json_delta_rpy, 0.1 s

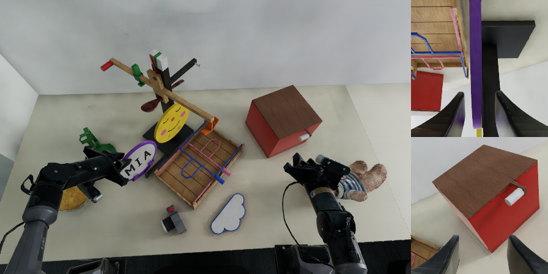R 255 -319 247, 88 -10 -46, -28 -89 -35, 40. L 303 221 221, 52 -49 -70, 68 73 0, 24. Camera -3 4 895, 48 -5 -88, -7 -100 2

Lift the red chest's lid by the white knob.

{"right": {"position": {"x": 6.5, "y": -3.7, "z": -6.5}, "rotation": {"roll": 5.0, "pitch": -1.6, "yaw": -2.8}, "grip": 0.41}, "left": {"position": {"x": -7.2, "y": 5.7, "z": 8.0}, "rotation": {"roll": 3.5, "pitch": -1.9, "yaw": -2.5}}}
